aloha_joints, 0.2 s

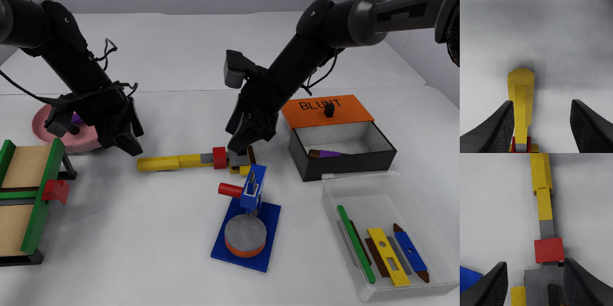R joints 19 134 -104 38 63 -89, 425 -45 79, -7 58 -81, 100 1 -9, 44. L joints -10 130 -97 -23 56 -97, 445 137 59, 5 -34 -94, 99 12 1, 45. Camera -2 -16 427, 74 -4 -67, -5 -100 0
[-0.172, 2.266, -1.689, -0.399, 0.972, -1.695, 0.45, 0.323, 2.334, -1.815, 0.657, 1.107, -1.547, 0.44]

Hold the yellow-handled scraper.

[-0.183, 2.243, -1.679, -0.377, 0.991, -1.690, 0.45, 0.325, 2.355, -1.832, 0.645, 1.076, -1.594, 0.45]
